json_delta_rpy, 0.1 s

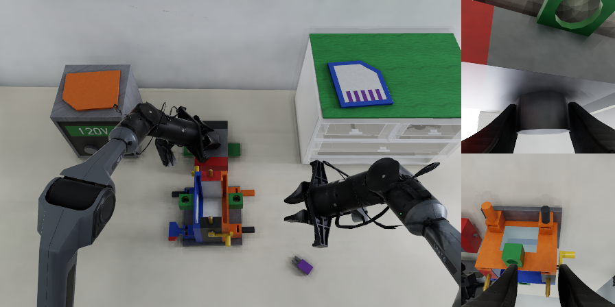R 285 -118 164, 10 59 -80, -100 6 -8, 31. L 518 58 64, 27 -63 -72, 91 40 -1, 39. Camera 4 4 865, 51 0 -86, 1 -100 0

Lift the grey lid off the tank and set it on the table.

{"left": {"position": {"x": 0.1, "y": -0.1, "z": -3.0}, "grip": 0.00}}
